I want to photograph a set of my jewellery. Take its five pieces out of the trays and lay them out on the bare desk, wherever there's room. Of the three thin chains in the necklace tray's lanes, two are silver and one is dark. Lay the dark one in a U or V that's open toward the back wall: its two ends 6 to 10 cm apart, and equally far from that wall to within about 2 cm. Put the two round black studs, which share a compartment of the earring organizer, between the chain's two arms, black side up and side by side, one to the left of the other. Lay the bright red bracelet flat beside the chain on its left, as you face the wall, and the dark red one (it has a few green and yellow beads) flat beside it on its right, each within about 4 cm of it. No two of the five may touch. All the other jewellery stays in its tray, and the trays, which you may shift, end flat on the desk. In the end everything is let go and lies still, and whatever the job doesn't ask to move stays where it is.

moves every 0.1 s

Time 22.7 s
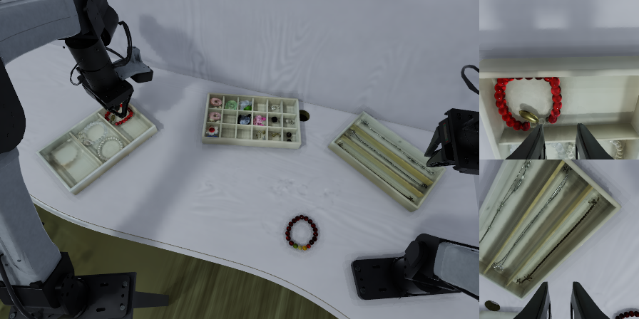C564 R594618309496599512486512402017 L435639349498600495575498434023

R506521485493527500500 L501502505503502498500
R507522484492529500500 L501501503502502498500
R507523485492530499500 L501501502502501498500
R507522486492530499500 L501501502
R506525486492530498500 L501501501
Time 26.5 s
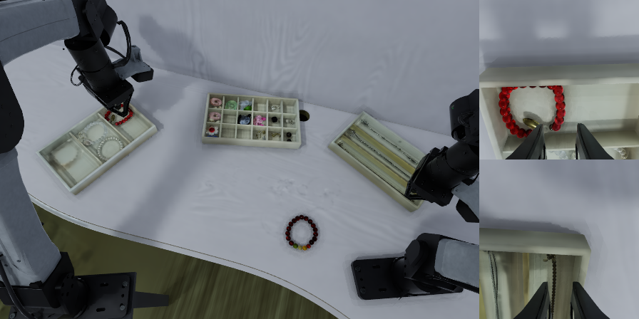C564 R597642301499600498436498423017 L436639350500600498574499433023

R502508507
R502509506
R502509506
R502509505
R502509505
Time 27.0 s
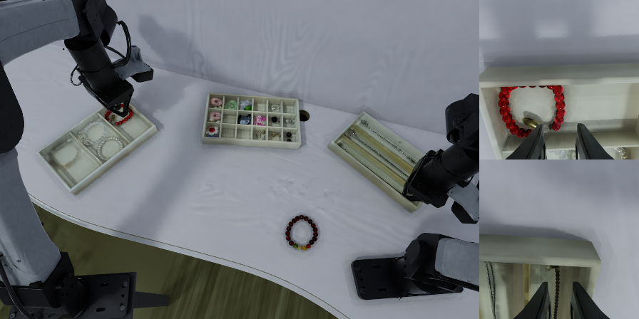C564 R597645302500600499436499423017 L436639350500600498574498433023

R502509505
R502510505
R502510505
R501509505
R501509505
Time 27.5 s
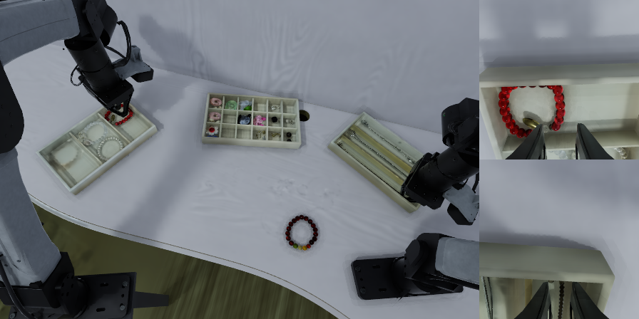C564 R597648302500600499436499424016 L436639350500600498574498433023

R500500500500500500500
R500500500
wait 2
R500493500500500500495
R500485500500500500495
R500468501500500500495
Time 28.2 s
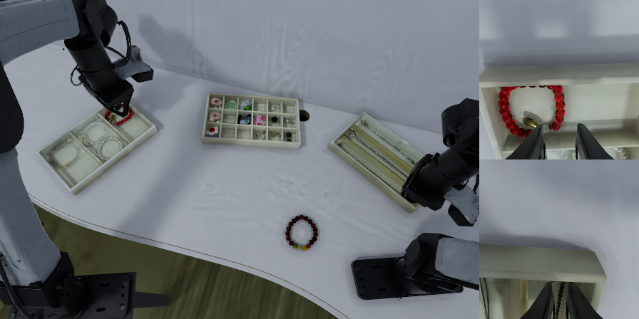C564 R597646301499600498436498424011 L436639350500600498574498433023

R501452504501500500495
R501436504501500500495
R500500500500500500495
R500500500500500500500
R499511496
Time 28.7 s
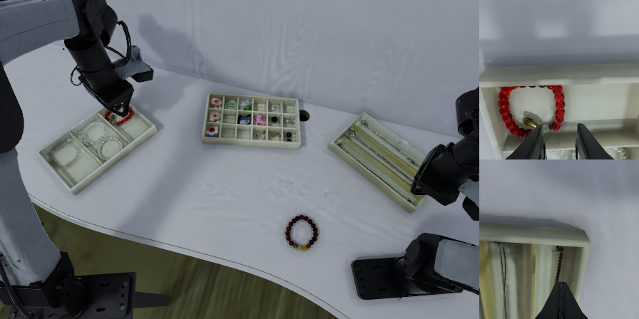C564 R597638301499600498436498424000 L436639350500600498574498433023

R503491511504500499500
R503491512505500499500
R503493509504500499500
R502494509504500499500
R502494508504500499500
R502495508503500499500
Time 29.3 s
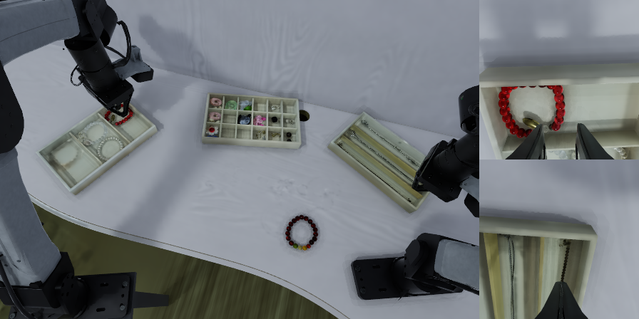C564 R598636303500600500435500424000 L436639350500600498574498433023

R501497505
R501499503
hold
hold
R501504505502499500515
R501508508504498499515
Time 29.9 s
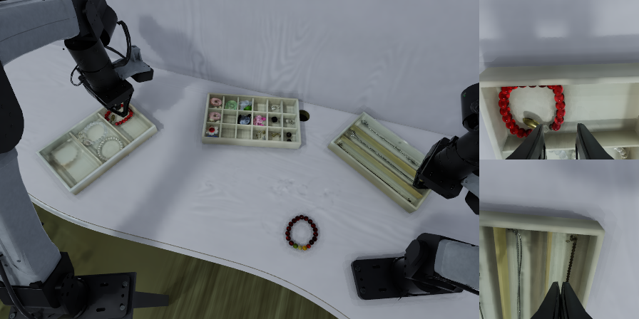C564 R598636305501600503435503424009 L436639350500600498574499433023

R501512507503498499512
R499517503
R499515499
R499515497
R499514497
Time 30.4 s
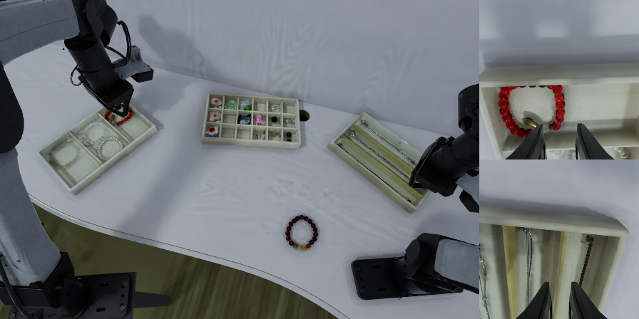C564 R599639307502600506435506424015 L436639350500600498574499433023

R498515495
R498516494
R498515494
R498514494
R498511495
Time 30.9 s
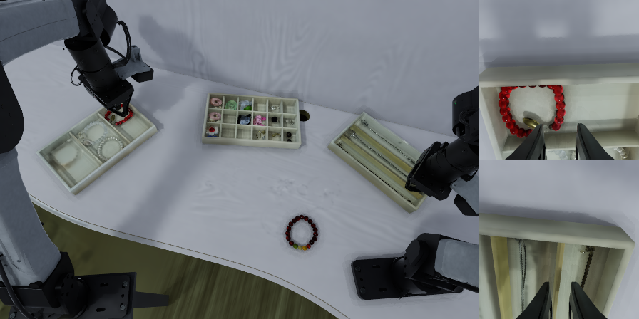C564 R599642306502600506435506424015 L436639350500600498574499433023

R498509495
R498507495
R498507494
R498507494
R498507493497499501500
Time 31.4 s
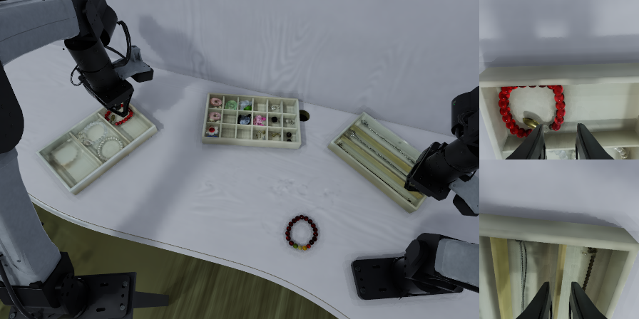C564 R599643307502600507435506424015 L436639350500600498574499433023

R498506494
R499503497
hold
hold
hold
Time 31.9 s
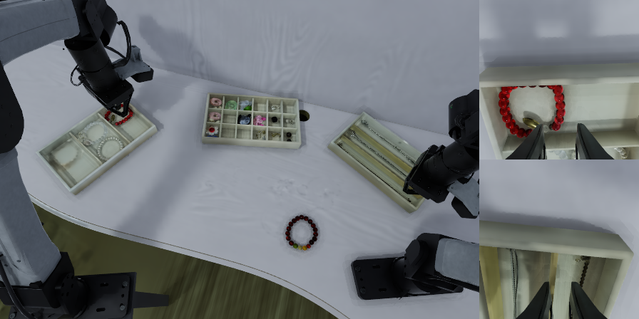C564 R598644305501600504436504423015 L436639350500600498574499433023

hold
R498501496499500501500
R497502493498500501500
R497502492
R496502491497500502500
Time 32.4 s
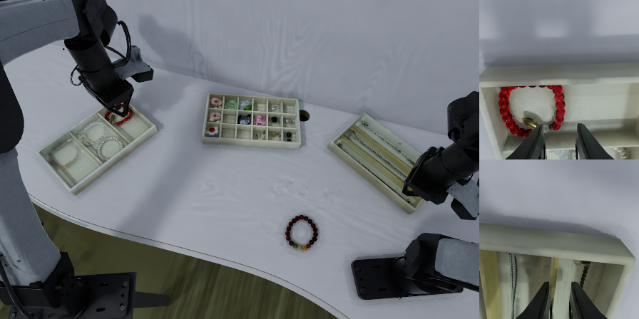C564 R598645304501600504436504423015 L436639350500600498574499433023

R496502490496499502500
R496501490496499502500
R495504489496500502500
R495507489497500502500
R496506490497500502500
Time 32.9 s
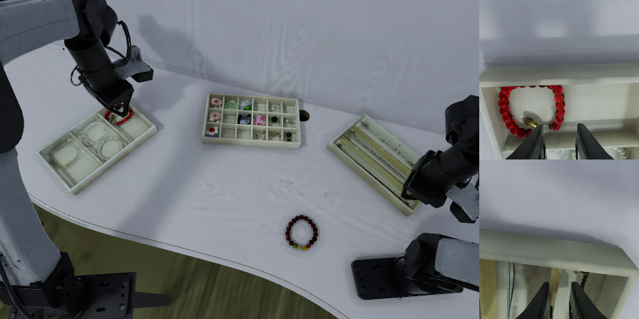C564 R597646302501600501437501422015 L436639350500600498574499433023

R497503494
R498500498
R498500499
R498500498
R498500498
R498500499
R498500499
R498500499
R498500499
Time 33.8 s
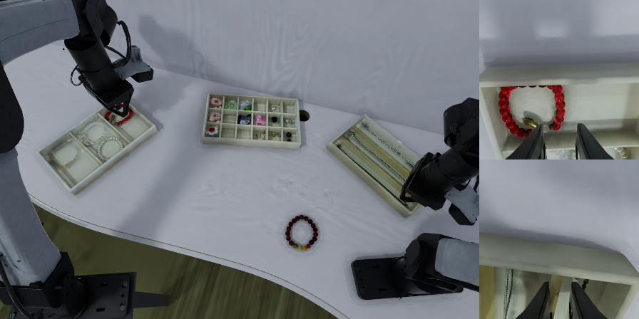C564 R597647302500600501437500422015 L436639350500600498574499433023

R498500498
R499500498
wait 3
R501495501
R501491503
R502485504
